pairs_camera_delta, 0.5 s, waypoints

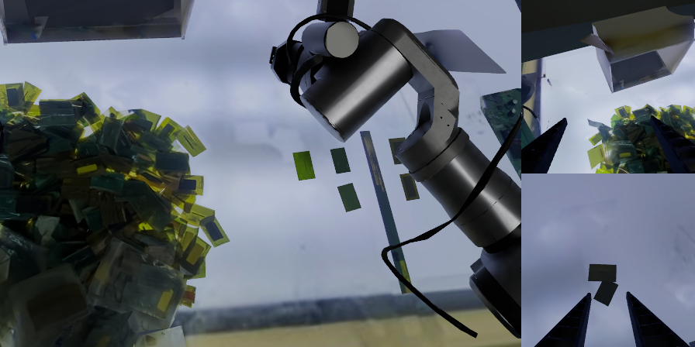R 61 -154 931, -16 -27 95, 97 16 21, 43. L -314 -87 614, -5 -63 77, 95 20 22, 103. Camera 847, 24 -29 -93

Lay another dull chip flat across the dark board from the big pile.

R: position x=-10 y=-19 z=+11 rotation rx=-1.9 ry=+1.1 rz=+3.4 grip=+1
